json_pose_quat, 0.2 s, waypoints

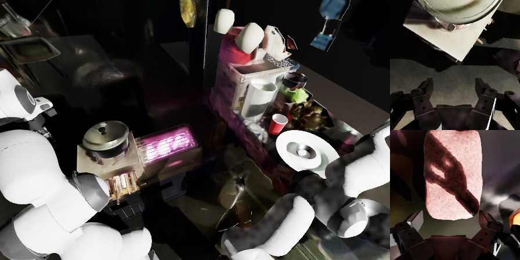R 365 -863 447, 18 -1 -98, -7 -100 0, 85. L 338 626 511, 0 0 -100, -49 -87 0, 64. Camera -129 -28 1114, 71 3 -71, 6 -100 3
{"right": {"position": [0.365, -0.863, 0.447], "rotation": [0.004, 0.995, -0.037, 0.089], "gripper": 0.085}, "left": {"position": [0.338, 0.626, 0.511], "rotation": [0.001, -0.967, 0.256, 0.001], "gripper": 0.064}}

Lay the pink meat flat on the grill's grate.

{"right": {"position": [0.371, -0.867, 0.437], "rotation": [0.004, 0.995, -0.040, 0.088]}}
